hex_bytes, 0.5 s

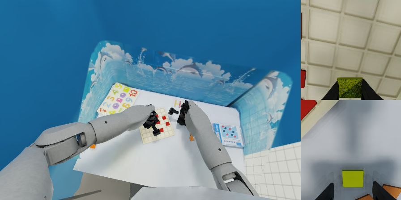R 212 887 337, 0 100 -2, 42 2 91, 43. L -11 888 313, 0 100 -1, -88 0 -47, 24. Base. Head 0 60. Camera 913, -1 87 50, 100 1 0

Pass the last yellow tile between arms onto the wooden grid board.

7C781885A7E97F67E783E7BC7D28477FD7F87EACAD800800800800800
